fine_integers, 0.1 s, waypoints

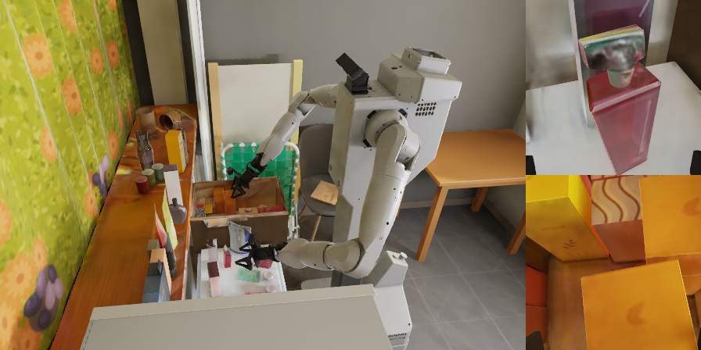R 563 -292 166, 66 5 -75, -7 -99 -13, 78. L 565 83 90, 90 -32 -31, -33 -94 1, 78. Base. Head 0 41. Camera 634 1320 1373, -12 -82 -56, -99 14 0
56250,-29157,16591,-28409,1770,-10768,7771,56506,8326,8953,23576,-3965,17107,7814,0,0,0,0,7218

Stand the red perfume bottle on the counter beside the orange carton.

56310,-28718,16689,-28249,1786,-10720,7899,56536,8330,8976,23663,-3986,17114,7950,-34,-2,10,0,7209
